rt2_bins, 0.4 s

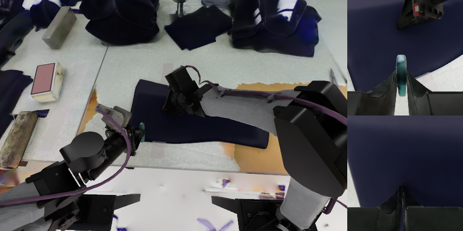R 358 54 26, 43 46 -78, -6 -84 -53, 0. L 236 121 100, 80 -47 -38, -45 -88 15, 12. Camera 69 1 568, 43 2 -90, 3 -100 -1

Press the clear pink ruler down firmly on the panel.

0 128 129 128 128 126 128 255 132 143 121 145 154 130 255
